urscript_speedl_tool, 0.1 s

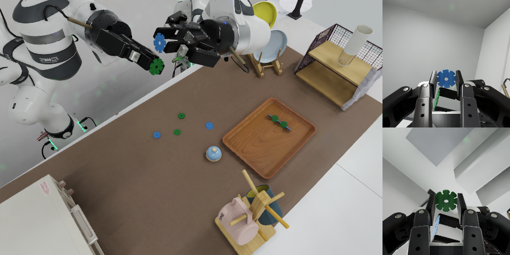R -75 321 354, 69 -6 -72, 54 71 46, 32. L -47 281 371, -67 -42 -61, -58 -22 79, 32. Camera 957, 0 83 55, 100 1 0

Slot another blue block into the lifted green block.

speedl(in_tool([0.000, 0.000, 0.000, 0.00, 0.00, 0.00]), a=5) # right
rq_move(255) # right
speedl(in_tool([-0.002, -0.002, -0.004, 0.00, 0.00, 0.00]), a=5) # left
rq_move(255) # left
